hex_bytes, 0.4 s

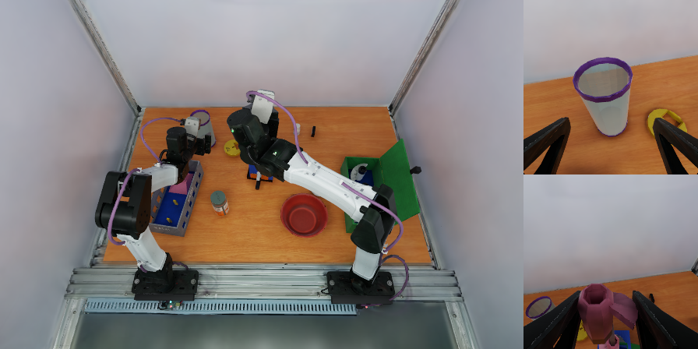R -7 585 557, 12 19 97, 99 8 -14, 46. L -245 816 656, 13 39 91, 98 8 -18, 84. Camera 966, -1 86 51, 100 1 0

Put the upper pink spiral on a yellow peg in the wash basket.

7F88B6643B25683D719269D3B6B45F6359B9DB22C2
